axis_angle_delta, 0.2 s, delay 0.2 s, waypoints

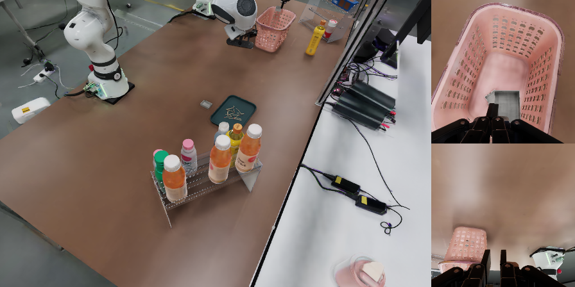R 490 -53 255, -22 68 -70, -95 -30 1, 16. L 522 481 218, 5 -43 -90, -97 -25 7, 1. Camera 888 -1139 884, -24 54 -81, 87 49 6

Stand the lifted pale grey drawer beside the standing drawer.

right position: -0.6 -0.7 -0.1; rotation: -0.70 -0.65 -0.30 1.0; gripper: 1.6
left position: -0.6 0.1 0.4; rotation: 0.55 0.61 0.58 1.2; gripper: 0.1
